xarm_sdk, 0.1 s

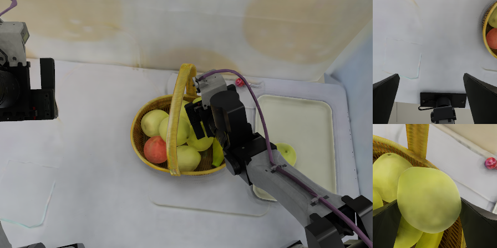R 371 -71 100, 80 26 -55, 39 -91 13, 73. L 274 280 306, 47 2 -88, 3 -100 0, 87. Camera 3 4 864, 40 -2 -92, -1 -100 2
right.set_servo_cartesian([371.2, -71.1, 99.6, 166.7, -55.8, 34.0])
right.set_gripper_position(713)
left.set_servo_cartesian([274.4, 279.8, 306.4, -179.9, -28.2, 1.9])
left.set_gripper_position(850)

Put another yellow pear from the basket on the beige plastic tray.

right.set_servo_cartesian([368.7, -80.3, 113.6, 167.8, -54.8, 33.7])
right.set_gripper_position(534)
left.set_servo_cartesian([274.5, 279.8, 306.6, -179.9, -28.3, 1.9])
